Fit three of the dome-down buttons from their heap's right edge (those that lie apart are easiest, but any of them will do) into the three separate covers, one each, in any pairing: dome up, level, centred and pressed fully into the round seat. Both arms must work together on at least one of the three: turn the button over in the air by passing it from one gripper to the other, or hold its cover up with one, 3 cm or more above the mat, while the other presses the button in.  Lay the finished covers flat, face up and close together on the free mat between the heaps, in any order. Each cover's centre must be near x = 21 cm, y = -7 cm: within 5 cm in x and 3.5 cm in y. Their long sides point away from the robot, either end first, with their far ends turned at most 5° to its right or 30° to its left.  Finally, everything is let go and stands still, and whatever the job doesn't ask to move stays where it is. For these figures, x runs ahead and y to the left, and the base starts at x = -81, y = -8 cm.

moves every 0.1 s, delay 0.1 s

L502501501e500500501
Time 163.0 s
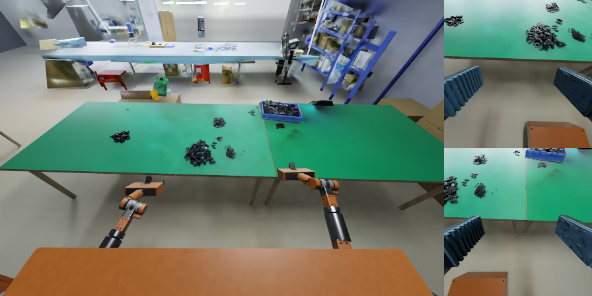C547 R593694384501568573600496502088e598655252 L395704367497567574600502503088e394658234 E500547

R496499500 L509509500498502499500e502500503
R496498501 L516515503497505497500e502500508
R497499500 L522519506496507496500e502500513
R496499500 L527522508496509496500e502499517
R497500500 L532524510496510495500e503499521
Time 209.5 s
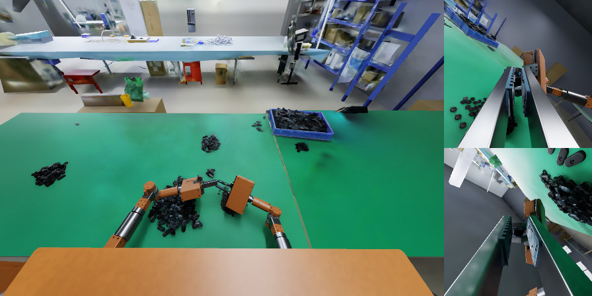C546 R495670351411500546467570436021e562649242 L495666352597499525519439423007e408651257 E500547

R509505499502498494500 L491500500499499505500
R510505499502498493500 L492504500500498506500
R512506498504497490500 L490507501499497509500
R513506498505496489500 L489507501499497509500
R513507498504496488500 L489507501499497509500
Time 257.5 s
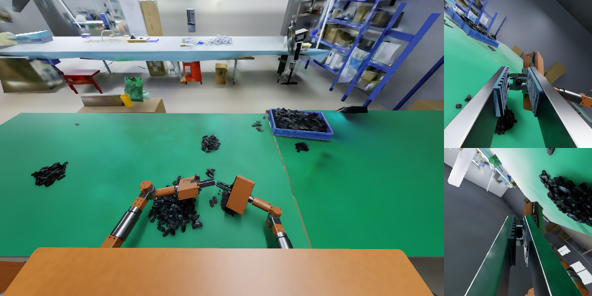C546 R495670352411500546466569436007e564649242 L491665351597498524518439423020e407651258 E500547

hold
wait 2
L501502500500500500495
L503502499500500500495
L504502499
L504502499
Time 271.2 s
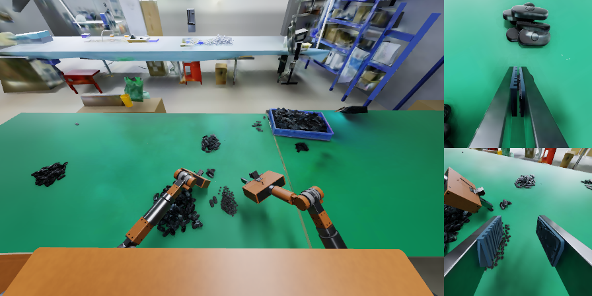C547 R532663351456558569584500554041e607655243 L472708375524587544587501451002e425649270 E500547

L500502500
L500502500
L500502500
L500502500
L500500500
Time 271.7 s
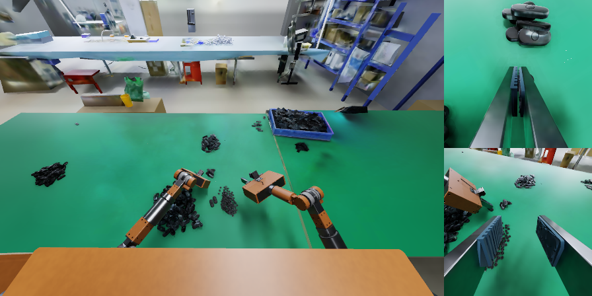C547 R532663351456558569584500554041e607655243 L472708375524586544587501451001e425649270 E500547

hold
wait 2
L500498500500500500540
L500495500500500500540
L500497500500494500540
L499499501500488500529
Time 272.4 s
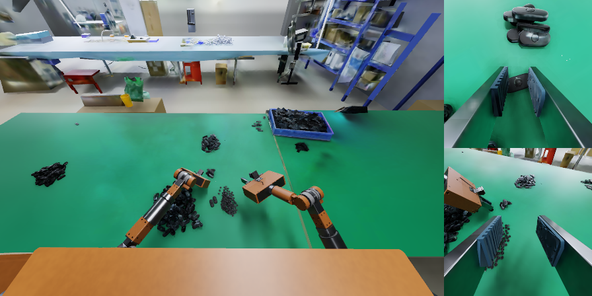C547 R532663351456558568584500554041e607655243 L472707376522586546589501454035e427649269 E500547

L501501499500487500517
L500501499500487500505
L501501499500487499500
L501500500500487499500
L501501499500492500500
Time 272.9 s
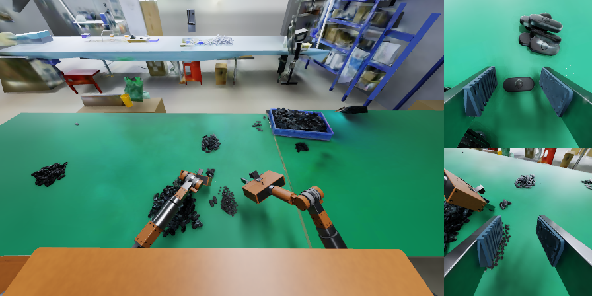C547 R532663351456558569584500554041e607655243 L471707376511586550598501478052e435648266 E500547

hold
hold
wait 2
L499502500
L498503500499501500500
L497503500
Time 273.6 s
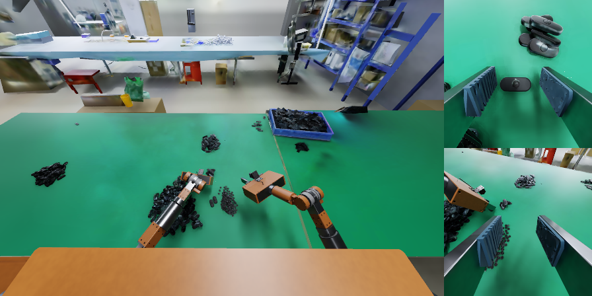C547 R532663351456558569584500554041e607655243 L472707375510586550598500479052e437648265 E500547

L497503500
L498502500
L499503500
L500504500
L500504500
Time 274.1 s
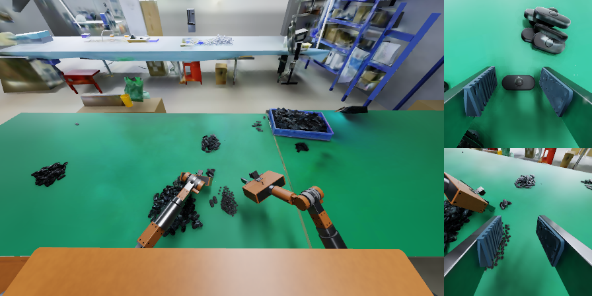C547 R532663351456558569584500554041e607655243 L471709375510587549598500479052e436648265 E500547

L500504500
L500503500
hold
hold
hold
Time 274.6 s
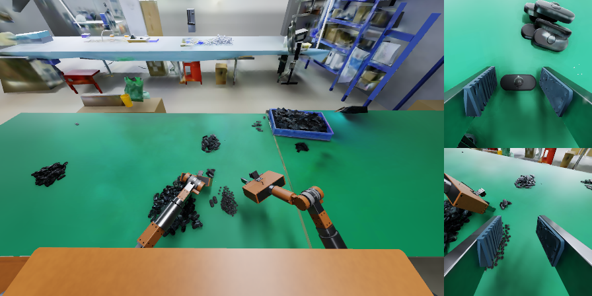C547 R532663351456558569584500554041e607655243 L471710375510587549598500479052e436648265 E500547

hold
L500501500500500500495
L500501500500500500495
L500501500500500500495
L500500500500500500495
L500500500500500500495
L500501500500500500495
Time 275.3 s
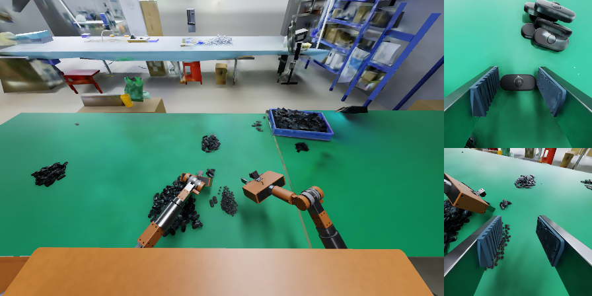C547 R532663351456558568584500554041e607655243 L471710375510587549598500479044e436648265 E500547

L500501500500500500495
L500500500500500500495
L500500500500500500495
L500501500500500500507
hold
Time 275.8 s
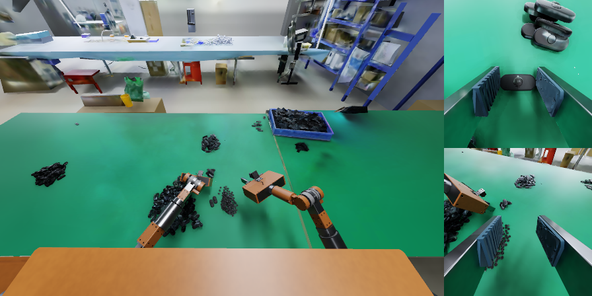C547 R532663351456558568584500554041e607655243 L471710375510587549598500479043e436648265 E500547

hold
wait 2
L501496496500503500500
L503492491500505500500
L504493489500507500500
L505496487500508500500
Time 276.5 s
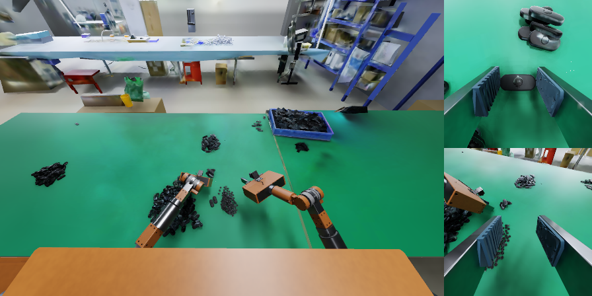C547 R532663351456558568584500554041e607655243 L472707372514586548596500473043e434649263 E500547

L504496487500508500500
L503497488500507500500
L503497489500507500500
L504498487500507500500
L504498487500508500500
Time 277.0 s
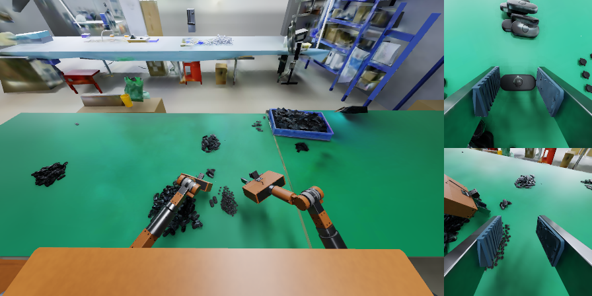C547 R532663351456558568584500554041e607655243 L474705366520586546592500460043e430651260 E500547

L504498488500507500500
L503499488500507500500
L504500486500508500500
L504500486500508500500
L504500487500507500500
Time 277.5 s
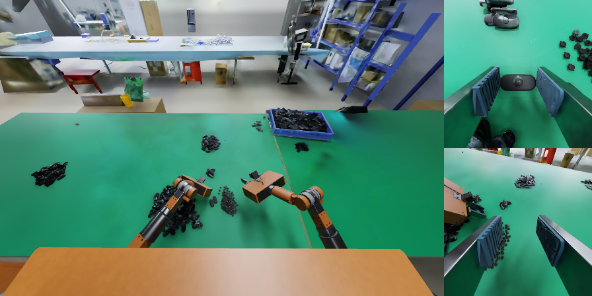C547 R532663351456558568584500554041e607655243 L477704359527586543585500447043e425653257 E500547

L504500488500507500500
L504500487500508500500
L504501486500508501500
L503501487500507501500
L504502488500507500500
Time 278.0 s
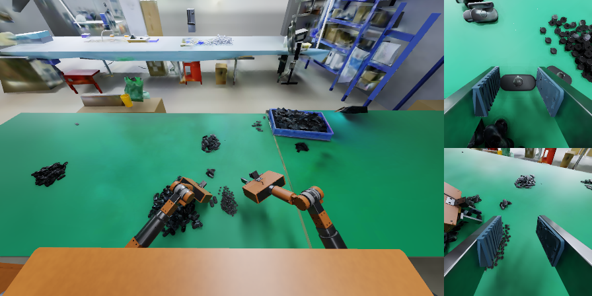C547 R532663351456558568584500554041e607655243 L479704353532587539577500436043e421654255 E500547

L504503487500507500500
L504503486500508500500
L503502487500507500500
L503503489500507500500
L504503489500508500500
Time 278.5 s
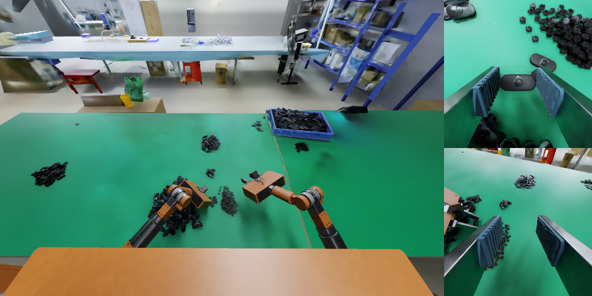C547 R532663351456558568584500554041e607655243 L481705346537587534568500427043e416655253 E500547

L503503490500508500500
L502503491501507500500
L500502495501504500500
L501503495500504500500
L503503493500507500500
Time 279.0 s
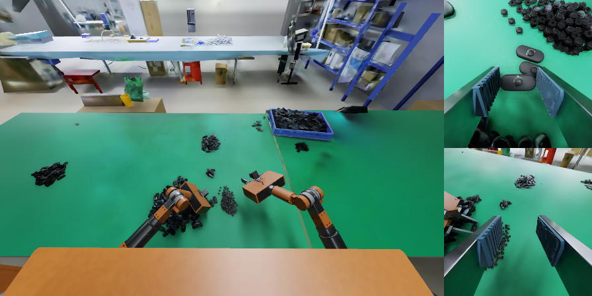C547 R532663351456558568584500554041e607655243 L482706341541586530559500419043e412655253 E500547

L502503493500507501500
L501502495500506501500
L501501497500504500500
L501502497500505500500
L501503496500507500500
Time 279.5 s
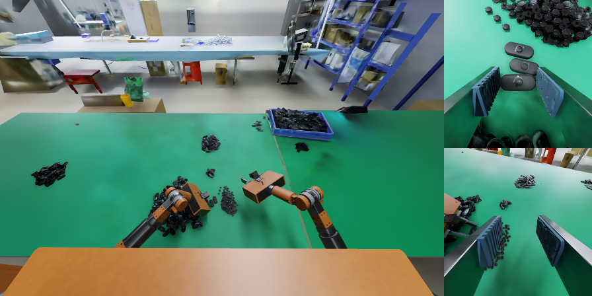C547 R532663351456558568584500554041e607655243 L484707339543586525550500413043e409655255 E500547

L501502497500507500500
L500502497500507500500
L500502498500505500500
L500502498500505500500
L501502497500508500500
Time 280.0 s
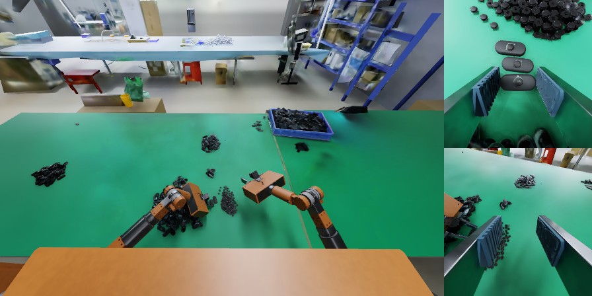C547 R532663351456558568584500554041e607655243 L484708337546586520540500408043e405654258 E500547

L500502497501509501500
L500501499501506501500
L501502498
L501502498500501500500
L501502497
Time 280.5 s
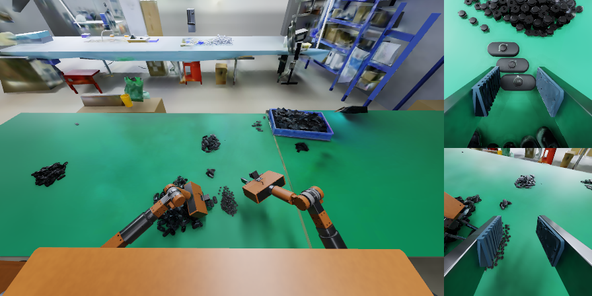C547 R532663351456558568584500554041e607655243 L485709336547587516531501405043e403653261 E500547

L500503498
L500504498
L500503499
L500502499500501500514
L500501500500501500510
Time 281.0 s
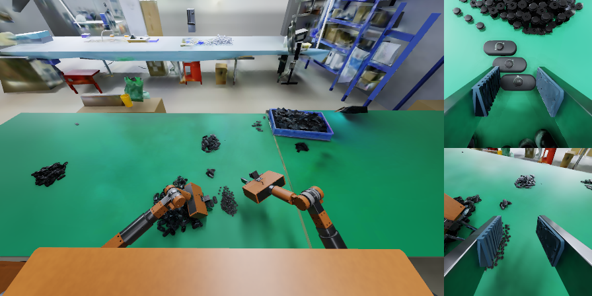C547 R532663351456558568584500554041e607655243 L485710335547587516531501405048e403653260 E500547

hold
hold
hold
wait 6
L500495500
L500488500
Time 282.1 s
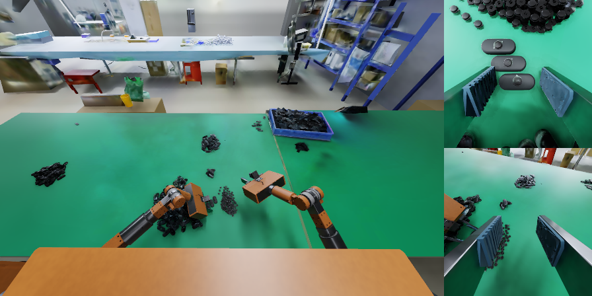C547 R532663351456558568584500554041e607655243 L485710335547587515530501405053e403653261 E500547

L497480499
L494475498
L488468497
L484463496
L484468496
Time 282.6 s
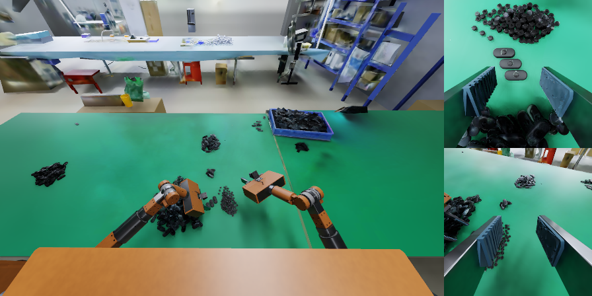C547 R532663351456558568584500554041e607655243 L480695333547587515530500405053e400653262 E500547

L486474497
L490481498
L492486499
L496493499
L499498500
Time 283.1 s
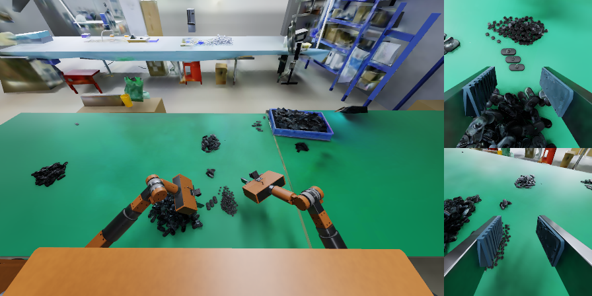C547 R532663351456558568584500554041e607655243 L475685332548586516530501405053e396652263 E500547

hold
hold
hold
hold
hold
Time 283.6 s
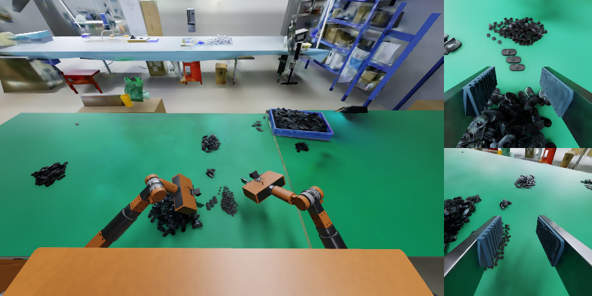C547 R532663351456558568584500554041e607655243 L475685332548587516530501405053e396652263 E500547

hold
hold
hold
hold
hold
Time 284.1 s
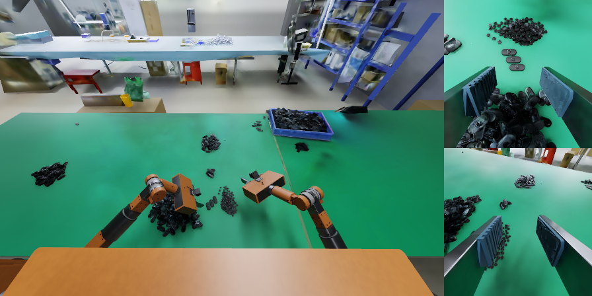C547 R532663351456558568584500554041e607655243 L475685332548587516530501405053e396652263 E500547

hold
hold
hold
hold
hold
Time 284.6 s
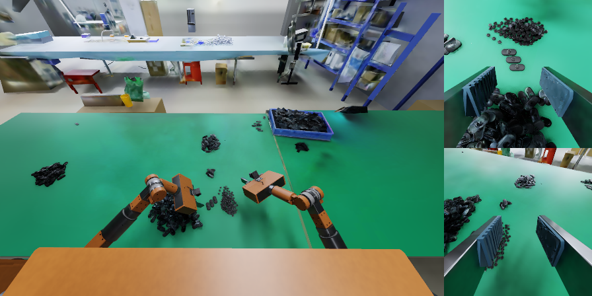C547 R532663351456558568584500554041e607655243 L475685332548587516530501405053e396652263 E500547

done
